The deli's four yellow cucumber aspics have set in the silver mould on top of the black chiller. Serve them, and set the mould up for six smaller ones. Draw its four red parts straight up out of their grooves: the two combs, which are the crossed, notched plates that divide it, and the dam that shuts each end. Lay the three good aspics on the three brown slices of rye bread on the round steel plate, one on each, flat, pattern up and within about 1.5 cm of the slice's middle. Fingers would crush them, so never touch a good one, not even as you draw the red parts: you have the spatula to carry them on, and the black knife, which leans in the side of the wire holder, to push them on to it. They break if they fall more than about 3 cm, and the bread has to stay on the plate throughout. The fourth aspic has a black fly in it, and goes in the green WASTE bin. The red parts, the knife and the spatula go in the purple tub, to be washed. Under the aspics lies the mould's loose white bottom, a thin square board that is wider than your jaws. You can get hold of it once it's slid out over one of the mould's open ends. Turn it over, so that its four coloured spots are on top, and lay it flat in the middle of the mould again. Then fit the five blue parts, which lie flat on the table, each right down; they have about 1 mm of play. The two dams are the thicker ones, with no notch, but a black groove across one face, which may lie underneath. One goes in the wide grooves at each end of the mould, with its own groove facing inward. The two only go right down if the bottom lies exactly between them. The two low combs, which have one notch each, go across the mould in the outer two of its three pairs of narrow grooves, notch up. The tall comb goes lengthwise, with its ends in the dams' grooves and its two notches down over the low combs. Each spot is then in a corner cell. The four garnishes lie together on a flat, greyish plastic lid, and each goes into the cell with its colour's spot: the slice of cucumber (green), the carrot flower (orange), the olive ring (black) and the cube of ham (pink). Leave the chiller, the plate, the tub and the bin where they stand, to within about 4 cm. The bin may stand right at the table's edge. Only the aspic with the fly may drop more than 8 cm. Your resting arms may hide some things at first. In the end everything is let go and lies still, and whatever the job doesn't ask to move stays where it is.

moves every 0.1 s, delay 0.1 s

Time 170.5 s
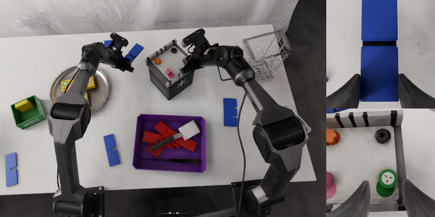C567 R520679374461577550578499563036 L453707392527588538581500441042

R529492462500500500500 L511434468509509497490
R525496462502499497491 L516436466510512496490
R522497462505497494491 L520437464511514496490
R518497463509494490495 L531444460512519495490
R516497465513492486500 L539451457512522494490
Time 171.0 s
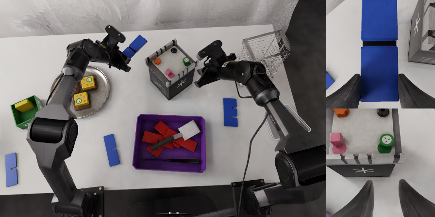C567 R530674359462576553577494564027 L459680380537581545572506431042

R512498467517489481500 L548463454512526494490
R507499467521486478500 L553472453512529493490
R502499473522484477500 L554486457510529493490
R498499480523483477500 L553496462509527493490
R495499488523483479500 L545505471506522495490
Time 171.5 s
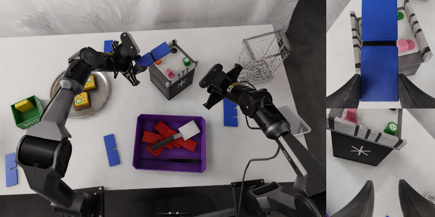C567 R534671347469569565562463569027 L477668365558571541546513412042

R493499492523483480500 L536509478504517496490
R490498495522482480500 L521505488502509497490
R489498496522481481500 L509504495501504498490
R487498498523480481500 L503503499
R486498498523480481500
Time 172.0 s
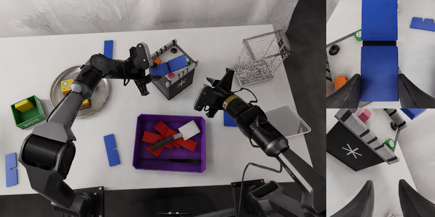C567 R531670344467552579527426561027 L490670357569565531526517405042

R484497499523479482500
R483497500523478483500 L500502499
R481499501522477484500 L500502499
R480502502520477484500
R480504504519477485500
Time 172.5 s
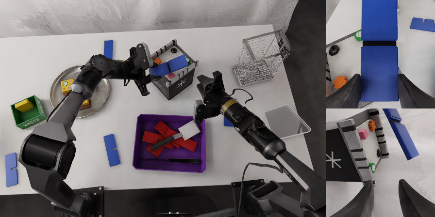C567 R524665345452533581492406533027 L490670357570565531527517405042

R480505505518476485500
R479504506518475487500
R478501508518473488500
R477499509518472489500
R478499509517472490500
